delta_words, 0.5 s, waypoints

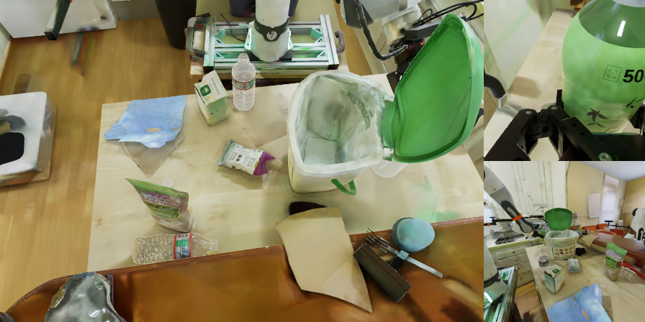R 463 649 505, 31 52 -79, -93 -1 -37, 64. Camera 779, -1 89 46, 100 1 0

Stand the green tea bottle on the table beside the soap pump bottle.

R right 31 down 39 near 9 tipaway 1 ccw 2 tipright 1 close 40
